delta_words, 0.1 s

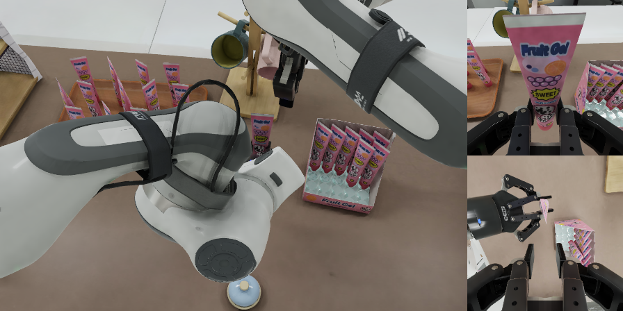R 83 478 451, 0 100 0, 34 0 94, 30. L 46 643 466, 17 51 84, 98 0 -20, 27. Camera 851, -1 82 57, 100 1 0

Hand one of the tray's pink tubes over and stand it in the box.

R close 1 L right 23 up 19 near 6 tipaway 1 cw 5 tipleft 1 close 27
